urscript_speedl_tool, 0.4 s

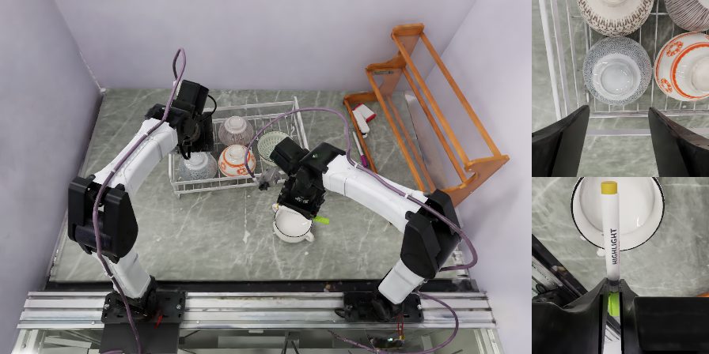R 142 834 397, -8 99 7, 36 -4 93, 12. L -165 793 567, -6 85 53, 99 0 10, 63. Camera 967, 3 85 52, 100 -4 0

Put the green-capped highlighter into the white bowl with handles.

speedl(in_tool([0.001, -0.002, 0.001, 0.00, 0.01, 0.00]), a=5) # right
rq_move(240) # right
speedl(in_tool([0.000, 0.003, 0.004, -0.01, -0.01, 0.01]), a=5) # left
rq_move(80) # left
